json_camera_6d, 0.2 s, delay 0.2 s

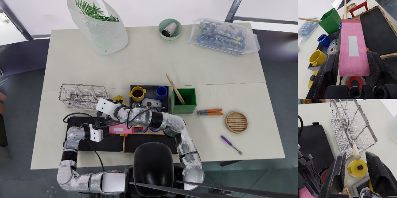R -183 25 966, -62 -27 74, 43 -90 3, 30. L -150 134 1001, 93 -9 37, 5 99 12, 40. Camera 1103, 0 -37 -93
{"right": {"position": [-0.183, 0.025, 0.966], "rotation": [-0.658, -0.334, -0.675, 0.427, -0.904, 0.031], "gripper": 0.030}, "left": {"position": [-0.150, 0.134, 1.001], "rotation": [0.376, 0.087, -0.923, 0.052, 0.992, 0.115], "gripper": 0.040}}

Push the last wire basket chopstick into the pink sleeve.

{"right": {"position": [-0.195, 0.020, 0.977], "rotation": [-0.653, -0.334, -0.680, 0.429, -0.903, 0.031], "gripper": 0.030}, "left": {"position": [-0.150, 0.134, 1.001], "rotation": [0.376, 0.088, -0.923, 0.051, 0.992, 0.115], "gripper": 0.000}}
